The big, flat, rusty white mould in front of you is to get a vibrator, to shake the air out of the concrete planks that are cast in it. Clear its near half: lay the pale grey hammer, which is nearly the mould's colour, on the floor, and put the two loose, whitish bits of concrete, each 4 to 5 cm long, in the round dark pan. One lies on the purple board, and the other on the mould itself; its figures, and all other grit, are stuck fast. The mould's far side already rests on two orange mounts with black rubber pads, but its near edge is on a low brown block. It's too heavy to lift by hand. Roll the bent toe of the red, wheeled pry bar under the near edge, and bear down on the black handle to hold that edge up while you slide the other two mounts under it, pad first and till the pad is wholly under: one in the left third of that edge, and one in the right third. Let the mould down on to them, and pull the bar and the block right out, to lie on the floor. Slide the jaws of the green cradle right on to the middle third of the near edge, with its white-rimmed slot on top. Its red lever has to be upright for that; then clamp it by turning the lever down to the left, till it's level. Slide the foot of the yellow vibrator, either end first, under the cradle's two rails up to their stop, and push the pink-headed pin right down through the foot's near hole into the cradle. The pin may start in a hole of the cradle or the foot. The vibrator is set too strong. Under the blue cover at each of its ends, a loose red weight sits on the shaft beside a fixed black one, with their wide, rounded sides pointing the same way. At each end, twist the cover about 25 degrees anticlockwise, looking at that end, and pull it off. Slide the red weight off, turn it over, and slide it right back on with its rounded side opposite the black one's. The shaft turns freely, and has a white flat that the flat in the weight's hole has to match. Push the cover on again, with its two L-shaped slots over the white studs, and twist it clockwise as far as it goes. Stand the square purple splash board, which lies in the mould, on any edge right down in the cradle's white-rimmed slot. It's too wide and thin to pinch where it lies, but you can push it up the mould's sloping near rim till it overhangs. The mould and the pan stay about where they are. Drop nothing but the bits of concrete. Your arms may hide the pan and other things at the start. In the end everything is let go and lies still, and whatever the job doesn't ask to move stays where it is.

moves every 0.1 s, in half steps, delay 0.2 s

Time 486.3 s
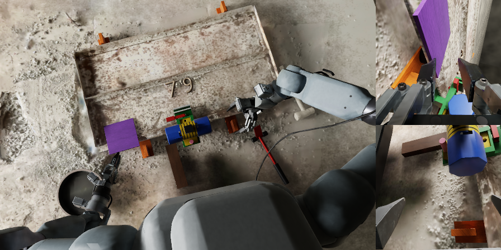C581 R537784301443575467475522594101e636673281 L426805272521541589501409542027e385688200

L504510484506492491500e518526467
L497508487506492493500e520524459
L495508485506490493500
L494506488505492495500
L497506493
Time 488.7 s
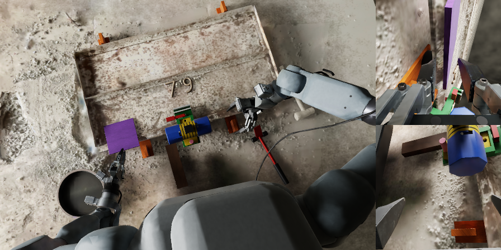C581 R537784301443575467475522594101e636673281 L429813279515534593489407535027e396702191

L496502509
L497504512
L501504515
L500502516e510510490
L501502513e512508484
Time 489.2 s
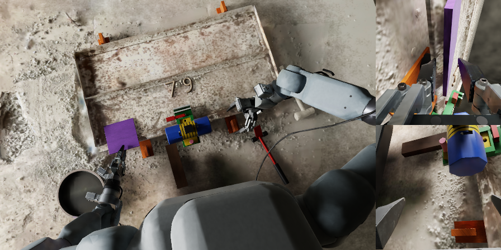C581 R537784301443575467475522594101e636673281 L429815282515534593489407535027e398703189

L497500505
hold
hold
hold
hold
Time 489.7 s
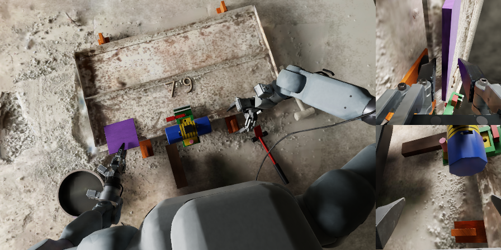C581 R537784301443575467475522594101e636673281 L429815284515533593489407535027e399705187

L498500500500500500473
L498500500500500500473
L498500500500500500484
L498502498500500500490
L498502498500500500490
L498504498500500500490
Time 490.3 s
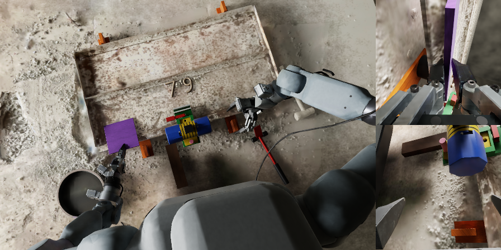C581 R537784301443575467475522594101e636673281 L429814284515533593489407534010e399705187

L500504500
L500504500
L498504498
L498504498
L500504498
L500504498
L500504500
L500504498
L500504498
L500504498
L500504498
L500504498
L500502498
L500474500
L500444500
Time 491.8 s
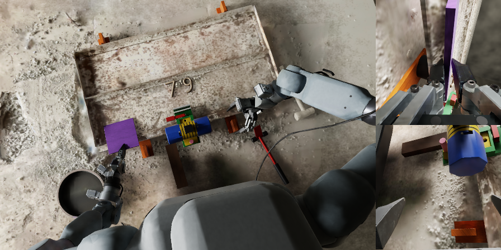C581 R537784301443575467475522594101e636673281 L429814284515532593489407534010e398703187

L511428505494502499491
L526428510491502496494
L543422528492500492495e474444480
L552430532486500491495e480452479
L554430535484500490495
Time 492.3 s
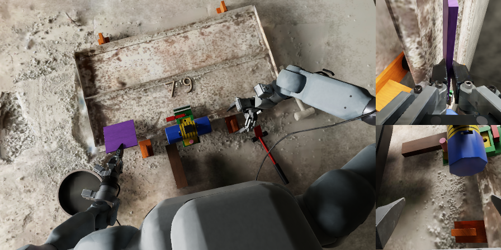C581 R537784301443575467475522594101e636673281 L431802285515541590489410543006e390691186

L553430539484500490495
L557432540484502490495
L557430540485502493495
L554432541485502493495e495484495
L559436540484502490495e502496490
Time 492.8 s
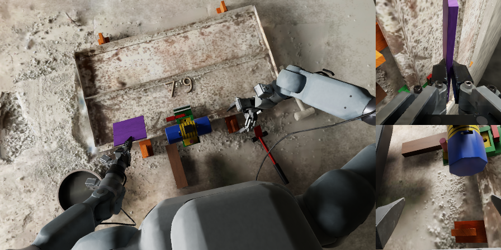C581 R537784301443575467475522594101e636673281 L443790291518557580483422560006e386681185

L554438543482498490495
L560442542481500492495
L563444549481502492495
L563450549480500489495e529572507
L562456553480500489495e544592512
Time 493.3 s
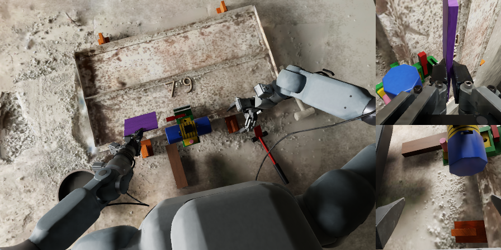C581 R537784301443575467475522594101e636673281 L457780298523573565478439576006e387685188

L560462551480500489495
L557468554479500491495
L558476552477500493495e552590576
L558484550475500492495e563590582
L555486554476498490495
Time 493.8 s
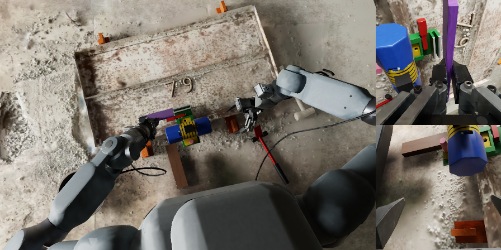C581 R537784301443575467475522594101e636673281 L473775307530585544475462589006e396704200

L546490551479498493495
L540494542483498494495e553542574
L534496532484500496495e557542554
L517496522493498496495
L509494523495498497495
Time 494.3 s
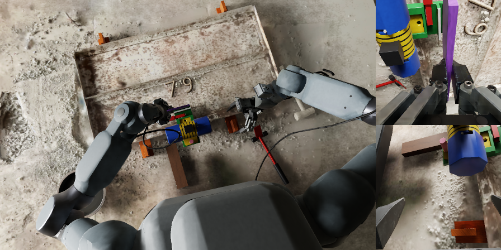C581 R537784301443575467475522594101e636673281 L487774315536590525474484595006e409718219

L512498517492498498495
L516496520494498499495e537520527
L513496515496500499495e537520517
L513496513497500497495
L507496516496498499495
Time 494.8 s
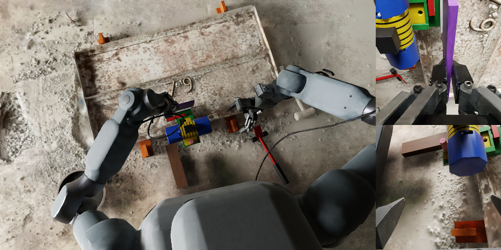C581 R537784301443575467475522594101e636673281 L491774318538591519473491596006e416722226

L509496516496498499495
L509496514496500499495
L504498511
L500496508
L499496504
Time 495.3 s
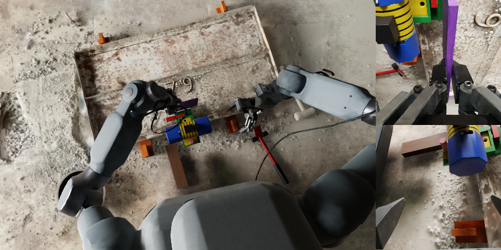C581 R537784301443575467475522594101e636672281 L493774320539591515472496596006e419723230

L499496506
L499496506
L499496506
L499496506
L499496506
L499496504
L499496504
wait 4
L501512504
L503524507
L504532501
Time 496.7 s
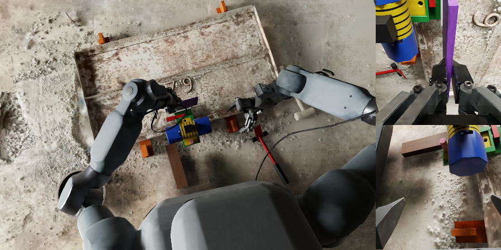C581 R537784301443575467475522594101e636672281 L493774321538591516472495596006e420723231

L502532498
L501528496
L501526496
L501526496e517514488
L500526498e519514488
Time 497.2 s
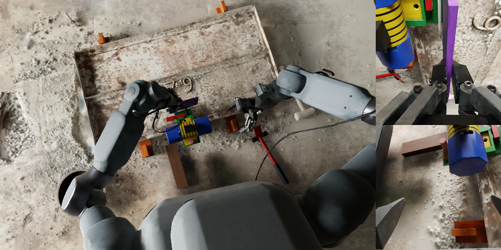C581 R537784301443575467475522594101e636672281 L493781322538591516472495596006e422725230

L498520498
L498518500
L498518500
L500518498
L498518498
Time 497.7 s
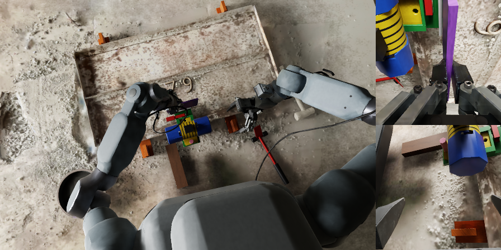C581 R537784301443575467475522594101e636672281 L493785322538591516472495596006e425726228

L500512498
L500506498
L501506496
L501506496
L500506498
L499506496
L499506496
L501506496
L501506496
L499506496
L499506496
L501506496
L501506496
L499506496500500500525
L501506496500500500525
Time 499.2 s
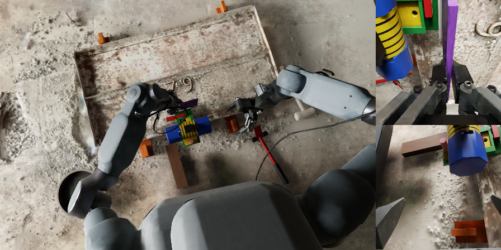C581 R537784301443575467475522594101e636672281 L493786322539591516472495596006e425727228

L501506496500500502519
L500504498500500502506
L500502498
hold
hold
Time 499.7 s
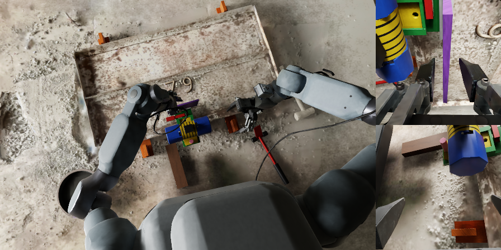C581 R537784301443575467475522594101e636672281 L493787322538591516472495596030e424726227

L489478495
L477454491
L467444492
L463448490
L454456487
L450462486
L446466486
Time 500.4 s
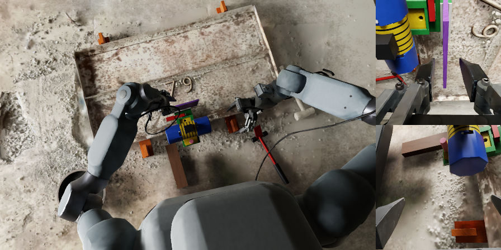C581 R537784301443575467475522594101e636672281 L485776319538591516472495596030e418723226

L449468482
L470482489
L493496496
L503502497
L501502496
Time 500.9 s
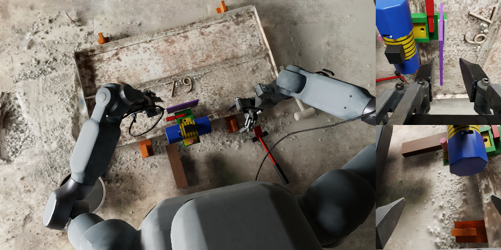C581 R537784301443575467475522594101e636672281 L475769317538591516472495596030e411719222

L501502496
L501502496
L501502496
L501502496
hold
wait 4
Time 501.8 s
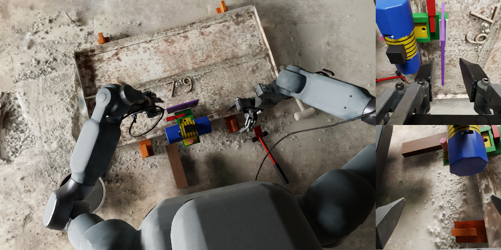C581 R537784301443575467475522594101e636672281 L475770316538591516472495596030e411719222

hold
hold
hold
hold
hold
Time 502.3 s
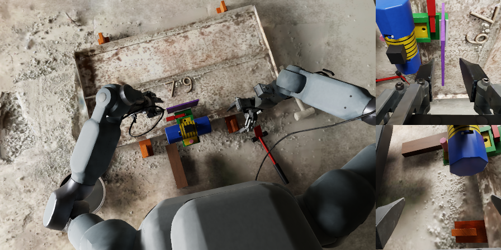C581 R537784301443575467475522594101e636672281 L475770316538591516472495596030e411719222

hold
hold
hold
hold
hold
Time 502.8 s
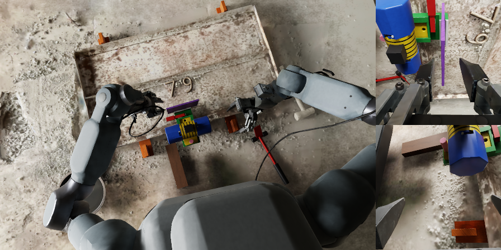C581 R537784301443575467475522594101e636672281 L475770316538591516472495596030e411719222

done
